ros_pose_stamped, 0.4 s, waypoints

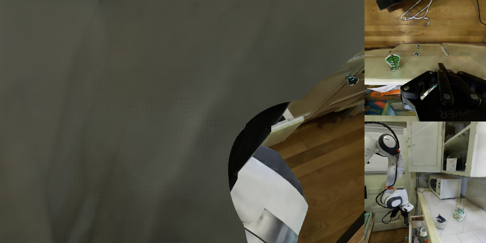R 360 62 -113, 12 -3 -99, 29 96 0, 0. Camera 259 98 369, 36 -27 -89, -61 -79 0
pose: {position: {x: 0.3604, y: 0.0623, z: -0.1135}, orientation: {x: 0.144, y: 0.988, z: -0.008, w: 0.063}}
gripper: {position: 0.0003}

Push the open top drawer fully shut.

pose: {position: {x: 0.4319, y: 0.0438, z: -0.1205}, orientation: {x: 0.135, y: 0.979, z: -0.025, w: 0.152}}
gripper: {position: 0.0000}
